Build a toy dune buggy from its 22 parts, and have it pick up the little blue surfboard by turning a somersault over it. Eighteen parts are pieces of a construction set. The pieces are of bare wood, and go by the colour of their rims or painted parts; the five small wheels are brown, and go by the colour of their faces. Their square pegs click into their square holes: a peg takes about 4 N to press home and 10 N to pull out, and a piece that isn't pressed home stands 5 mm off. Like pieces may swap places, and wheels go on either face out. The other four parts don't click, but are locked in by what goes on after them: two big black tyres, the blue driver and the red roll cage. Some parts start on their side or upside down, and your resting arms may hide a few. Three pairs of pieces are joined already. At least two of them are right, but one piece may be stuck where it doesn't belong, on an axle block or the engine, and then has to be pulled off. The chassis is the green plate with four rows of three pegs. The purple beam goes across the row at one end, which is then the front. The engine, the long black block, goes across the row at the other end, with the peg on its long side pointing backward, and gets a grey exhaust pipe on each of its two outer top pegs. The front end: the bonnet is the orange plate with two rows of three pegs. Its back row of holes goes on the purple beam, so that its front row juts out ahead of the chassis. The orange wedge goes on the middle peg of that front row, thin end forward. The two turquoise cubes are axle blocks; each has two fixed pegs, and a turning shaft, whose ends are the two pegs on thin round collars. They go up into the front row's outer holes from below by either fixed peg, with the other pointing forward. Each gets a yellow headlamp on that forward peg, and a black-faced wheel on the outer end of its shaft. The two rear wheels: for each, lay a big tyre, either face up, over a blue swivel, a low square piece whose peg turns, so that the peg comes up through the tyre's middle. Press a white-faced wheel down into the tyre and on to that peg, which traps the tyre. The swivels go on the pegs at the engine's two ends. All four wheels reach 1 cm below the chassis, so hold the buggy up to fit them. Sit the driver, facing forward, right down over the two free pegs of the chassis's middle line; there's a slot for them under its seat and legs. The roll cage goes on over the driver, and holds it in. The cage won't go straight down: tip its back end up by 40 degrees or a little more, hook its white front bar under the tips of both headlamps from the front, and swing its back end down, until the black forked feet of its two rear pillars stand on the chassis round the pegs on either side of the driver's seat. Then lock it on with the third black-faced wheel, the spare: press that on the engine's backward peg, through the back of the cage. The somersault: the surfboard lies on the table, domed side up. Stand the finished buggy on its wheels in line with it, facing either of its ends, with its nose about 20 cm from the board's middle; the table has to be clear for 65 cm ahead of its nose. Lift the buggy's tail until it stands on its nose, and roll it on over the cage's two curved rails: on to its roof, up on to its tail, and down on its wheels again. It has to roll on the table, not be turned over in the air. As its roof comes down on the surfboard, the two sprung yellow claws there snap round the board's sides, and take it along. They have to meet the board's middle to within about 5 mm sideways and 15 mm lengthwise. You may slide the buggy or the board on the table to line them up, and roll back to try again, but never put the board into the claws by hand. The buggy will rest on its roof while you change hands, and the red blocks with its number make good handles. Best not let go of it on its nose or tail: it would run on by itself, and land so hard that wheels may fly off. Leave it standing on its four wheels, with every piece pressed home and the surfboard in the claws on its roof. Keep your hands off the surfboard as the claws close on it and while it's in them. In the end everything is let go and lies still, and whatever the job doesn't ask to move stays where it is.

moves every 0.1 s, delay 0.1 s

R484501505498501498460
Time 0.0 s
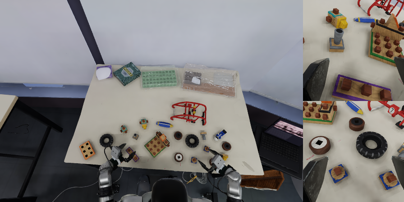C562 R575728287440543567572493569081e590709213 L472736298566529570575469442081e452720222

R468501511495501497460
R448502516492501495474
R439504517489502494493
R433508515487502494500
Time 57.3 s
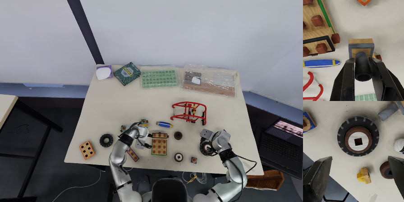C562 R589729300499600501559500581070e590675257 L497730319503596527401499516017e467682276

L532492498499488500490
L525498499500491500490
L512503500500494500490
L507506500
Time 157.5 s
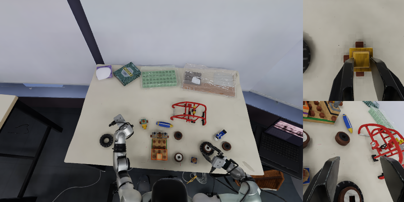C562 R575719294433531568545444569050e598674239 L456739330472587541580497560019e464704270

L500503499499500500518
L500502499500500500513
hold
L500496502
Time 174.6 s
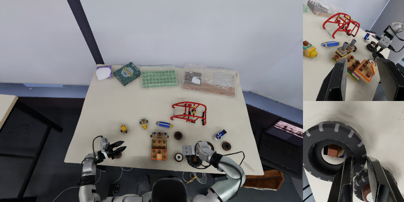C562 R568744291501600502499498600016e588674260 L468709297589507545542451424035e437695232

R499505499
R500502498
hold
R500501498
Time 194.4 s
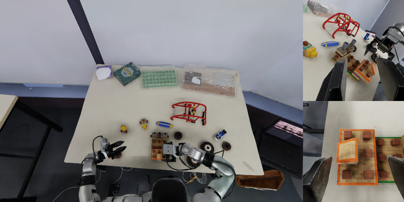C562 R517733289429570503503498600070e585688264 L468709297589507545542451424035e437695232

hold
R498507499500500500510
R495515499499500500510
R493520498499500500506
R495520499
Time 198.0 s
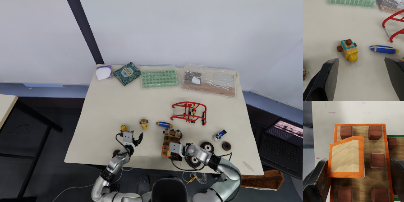C562 R529734291437577511518501598063e589684259 L485726321527541587595476481057e447710244

R503495504 L518534524492472521500
R500495504 L512529521493476519500
R499495504 L508525516495480517500
R499495504 L501519512498487513500
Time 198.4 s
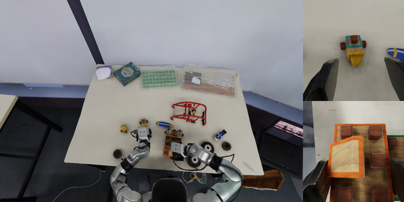C562 R530734291437577511518501598063e590684258 L491736328493551586599496511057e462718257

R499495504 L502515511500492508500
R499496503 L500506508501497505500
R500498502 L504499505502500502500
R500499502 L506494503503502501500
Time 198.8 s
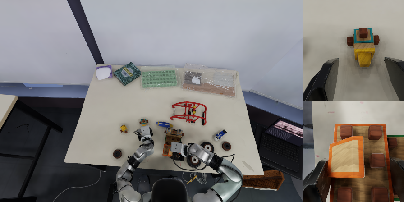C562 R530733292436576512519500598063e590684258 L489742330482552583598503520057e467719259

L507493503503502501500
L507493502503502501500
L507494502502502501500
L506495502
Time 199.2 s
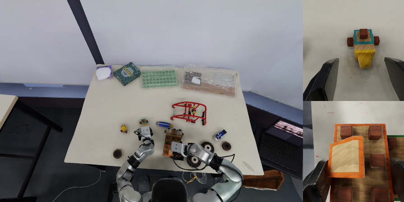C562 R530733292436576512519500598063e590684258 L490741331482551584598503519057e468719260

L505496501
L503498500
L502499500
hold
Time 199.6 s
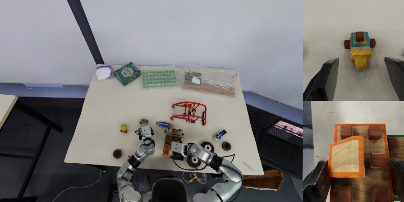C562 R530733292436576512519500598063e590684258 L491740331483550585598503518057e468719260

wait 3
L498507505501499499500
L497514510501499497500
L497512509501499497500
L497512508
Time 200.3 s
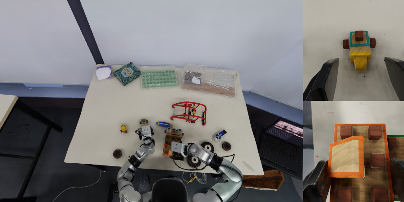C562 R530733292436576512519500598063e590684258 L490743333483550585598501519057e469719260

L498511508501499498500
L498513508
L498509505
L499507504
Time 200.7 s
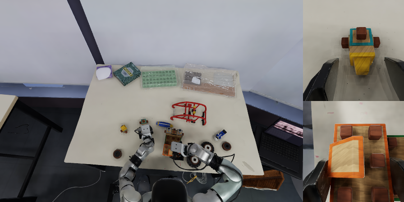C562 R530733292436576512519500598063e590684258 L490747335483550585598500520057e471719260

L499507505
L499508505
L499508505
L499508505
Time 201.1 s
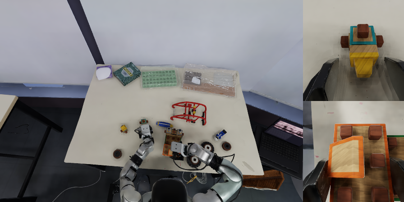C562 R530733292436576512519500598063e590684258 L490749337482550585598500521057e472719261

L499507504
L499504502
hold
hold
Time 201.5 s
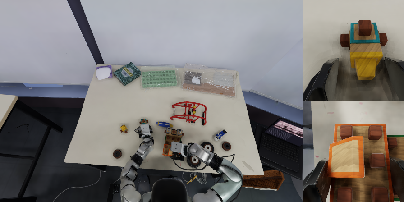C562 R530733292436576512519500598063e590684258 L489751337482550585598500521057e473719261

hold
L501500501501501499461
L500500501501501500461
L500500501500500500474
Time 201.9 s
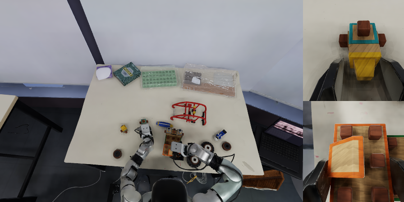C562 R530733292436576512519500598063e590684258 L490751338483550585598499520030e473719261

L499501500500500500488
L499501500500500500488
L500501499500500500488
L499486499
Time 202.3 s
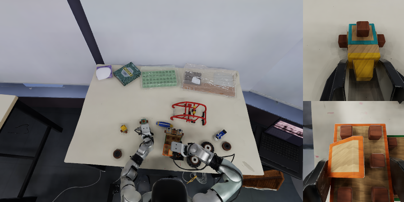C562 R530733292436576512519500598063e590684258 L490751338483549585598499520030e472719261

L499471499
L486468489
L474472481
L467485477
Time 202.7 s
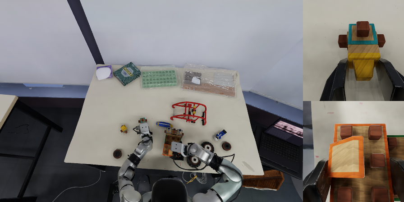C562 R530733292436576512519500598063e590684258 L486743336483549585598500519030e468718261

L472492478
R492495510500500495490 L479496483
R484490521499500489490 L484496488
R477485532497501483490 L498496477501503494490
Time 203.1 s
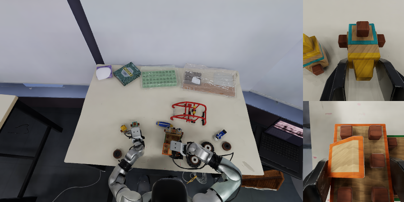C562 R526730296439578513516497599063e584682263 L475741329482549585598501520030e457718251

R478487537494503479490 L507496463501506491490
R484491535494505480490 L524493449502511486490
R491493534496506482490 L535489445503512484490
R500496527497506485490 L550489450504513483490e501510461
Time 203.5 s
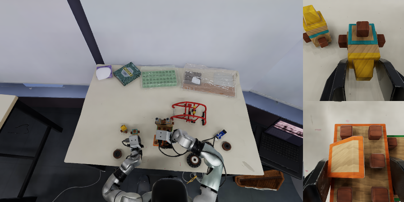C562 R516724307456589507515500599063e567676274 L480743312497552585599489510030e453719240

R500496522499504489490 L560489456504514483490e512514470
R505498515500504493490 L565491461504514484490
R506500509501503496490 L566495460503515485490
R507500505501502497490 L556497483502513486490
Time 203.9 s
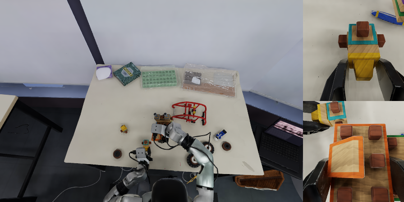C562 R514723312463593506518500598063e557673276 L501741297521548585595469494030e456723232

R506500503 L545497505501512488490
R506500503 L528497517499508492490
R505500504 L517500514497506494490
R504500503 L506498507497503497490
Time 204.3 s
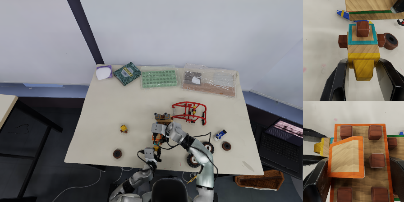C562 R515723312464593506518500598063e557673276 L513738301535542584590460483030e460726235

R503500503 L500496502497502498490
L499498498497501499490
L499499497
L500500497
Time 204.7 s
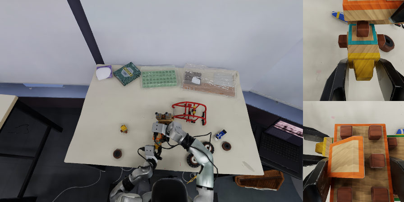C562 R516723313465593507519499598063e557673276 L513736302537543582589458482030e460726238

L500500498
L500501498
L500501498
L500501498
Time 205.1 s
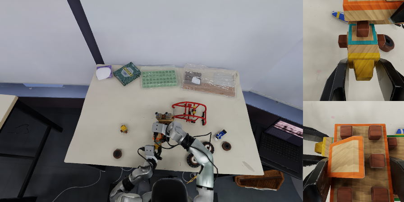C562 R516723313465593507519499598063e557673276 L513736302537543582589458482030e460726238

L500501498
hold
hold
hold
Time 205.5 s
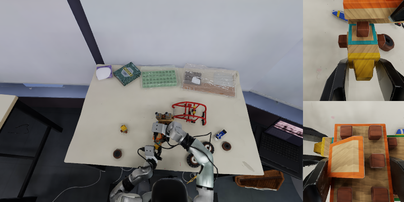C562 R516723313465593507519499598063e557673276 L513736301537544582589458482030e461726238

hold
L501501504
L501502507
L501503509499499500490
L500504508
L499499506
L497495504
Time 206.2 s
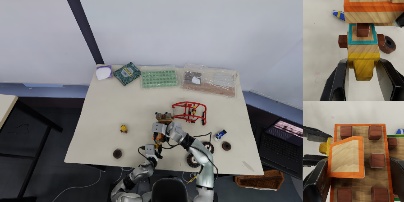C562 R516723313465593507519499598063e557673276 L513737304536545582589458484030e461726239

L498495502
L498496501
L499498502
L499499501
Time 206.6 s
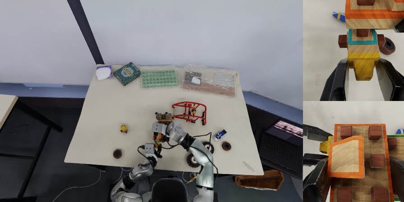C562 R516723313465593507519499598063e557673276 L513736304537545581589457484030e461726240

L499499502
hold
hold
hold
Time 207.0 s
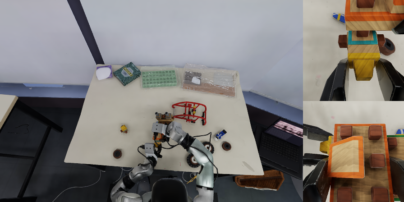C562 R516723313465593507519499598063e557673276 L513736304537545582589457483030e461726240

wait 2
L499499500
L498498500501500500490
L498497500
L499496500
L500496500
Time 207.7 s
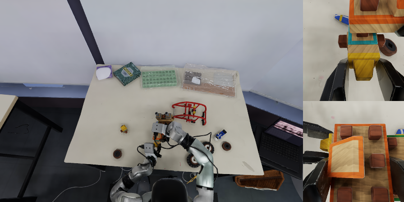C562 R516723313465593507519499598063e557673276 L512735305536544582589458484030e461725240

L500496499
L500496499
L500495500
L500495500
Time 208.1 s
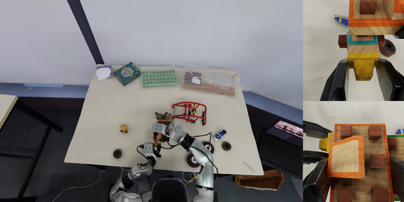C562 R516723313465593507519499598063e557673276 L512735304536545582589458483030e460725240

L499494501
L499495501
L500495501
L500495501
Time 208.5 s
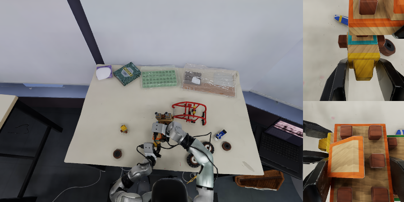C562 R516723313465593507518499598063e557673276 L511734304537545581589458483030e460725241

L500496500
L500496501
L500496501
L500496501
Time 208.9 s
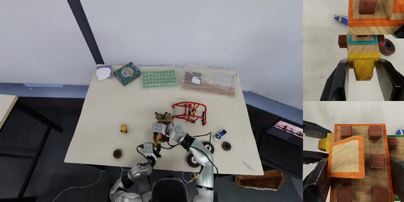C562 R516723313465593507518499598063e557673276 L511734304537545581589458483030e460725241

L500497501
L500498501
hold
hold
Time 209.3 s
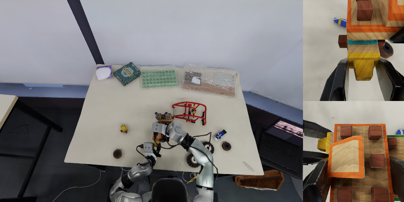C562 R516723313465593507519499598063e557673276 L511733305537544582589457483030e460725241

L500502499
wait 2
R503502500499501499490 L498496502501499500490
R505504499499502498490 L496490504502498499490
R507506499499502498490 L495487506503497498490
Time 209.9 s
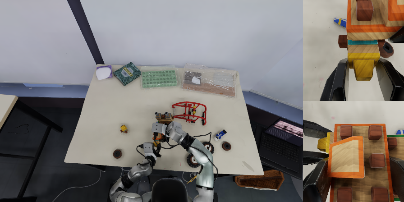C562 R516723313465593507519499598063e557673276 L511733305537544582589458483030e460725241

R508508499498503497490 L494485507505496497490
R509509499498503497490 L494484508506496497490
R510510498497504496490 L493482510507495497490
R510509498497503496490 L493483509506495497490
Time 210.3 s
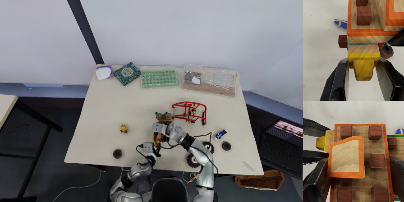C562 R516723313465593508519499598063e557673276 L511732305536543582589458483030e460725241

R510509498497503496490 L494484509506496497490
R507506498498502497490 L495487507504497497490
R505505498498502498490 L496490505503497498490
R503503498499501499490 L497493503502498498490
R502502499 L498495502501499499490
R501501499499500499490 L499497501
R500500499499500500490 L500499499500500499490
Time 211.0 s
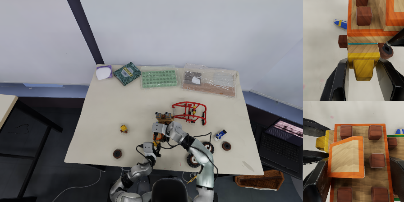C562 R516723313465594508519499598063e557673276 L511732305537543582589458483030e460725241

R500499499
hold
L499498500
L499498500
hold
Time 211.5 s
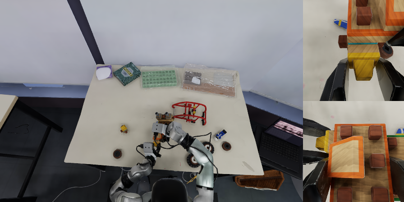C562 R516723313465594507519499598063e557673276 L511732305537543582589457483030e460725241

L499498501
hold
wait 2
L499499501499500500521
L499500501499500500521
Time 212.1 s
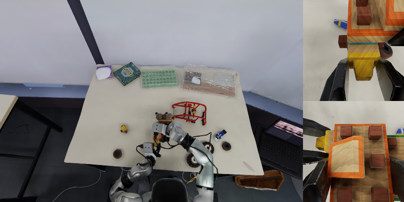C562 R516723313466594507519500598063e557673276 L511732305537543583589457483033e460725241

L501502499499501501515
R497499500 L503506496498502502500
R498499500 L502505497
L502504498
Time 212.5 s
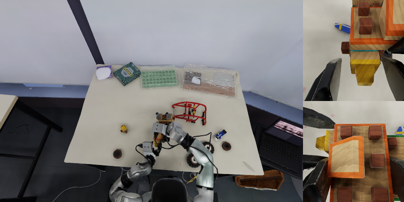C562 R517724313466594507520500598063e557673276 L511731305536542583589457483050e459724242

L501502499
L493489492499501501500
L485476484500502502500
L470475481502509511500
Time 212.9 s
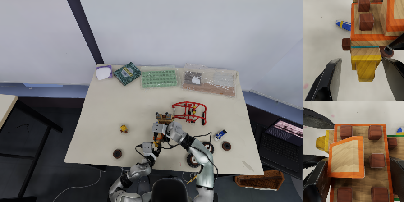C562 R516723313466594507519500598063e557673276 L508728303536544582590459483050e455720240

L460483481502516518500
L450495484500520523500
L449499486498522521500
L446501490494520521500
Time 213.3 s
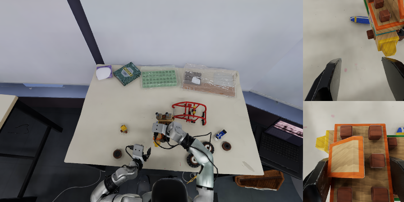C562 R516723313466594507519500598063e557673276 L493728297538554575592480467050e442706235

L443500494491518522500
L440499497487513522500
L438501496483508522500
L436502495479501519500
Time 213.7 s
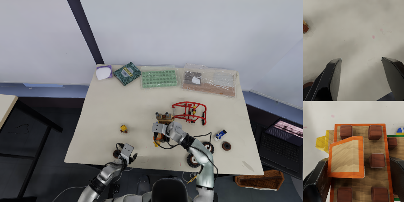C562 R516723313466594507519500598063e557673276 L471731292534578553586498448050e437685231

L434505492476496517500
L444506493479491512500
L454507494482489509500
L472511498488491504500
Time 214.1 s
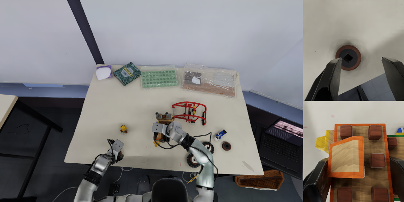C562 R516723313466594507519500598063e557673276 L454734289516593533588502452050e438675235

L486512503494493501500
L496507506500496498500
L499499509503497498500
L497495509503498499500
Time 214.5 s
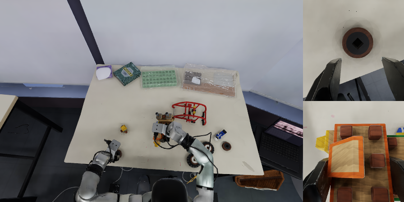C562 R516723313466594507519500598063e557673276 L449739287512596524590499457050e442668241

L497495507
L497496507
L498496506
L498496505
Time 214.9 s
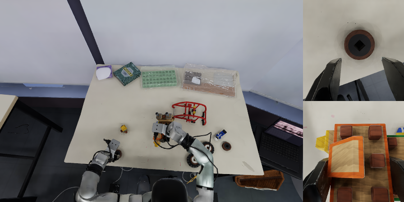C562 R516723313466594507519500598063e557673276 L448738288511596525591500458050e442668242

L499497503
L500499502
hold
hold
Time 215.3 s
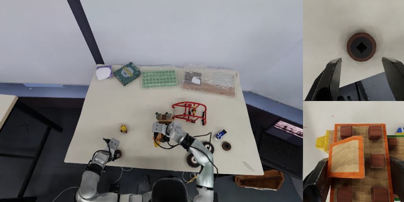C562 R516723313466594507519500598063e557673276 L448738289512596526591500459050e442667242

hold
hold
hold
L500500500500500500528
L500500500500500501528
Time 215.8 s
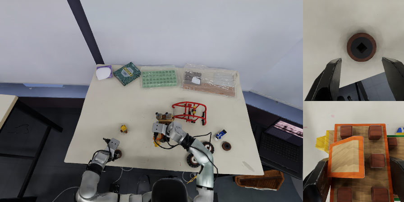C562 R516723313466594507519500598063e557673276 L448738289512596526591500459062e443667242

L500500500500500501516
hold
hold
hold
